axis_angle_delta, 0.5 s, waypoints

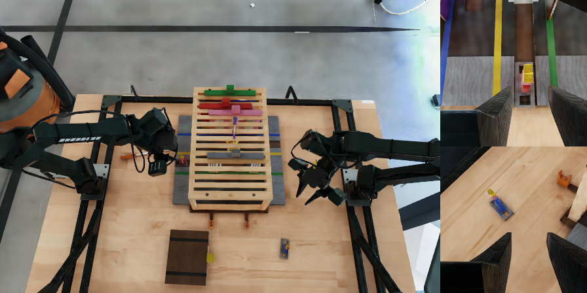R -58 -238 144, -58 44 -68, 73 65 -20, 30. L 98 178 95, 0 -55 -84, -100 -1 0, 29. Camera -297 12 1047, 41 1 -91, 2 -100 0

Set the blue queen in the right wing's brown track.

right position: -8.5 -2.5 -5.3; rotation: -0.11 -0.23 0.97 35.4; gripper: 3.0
left rotation: 0.87 0.45 0.18 0.1; gripper: 3.0
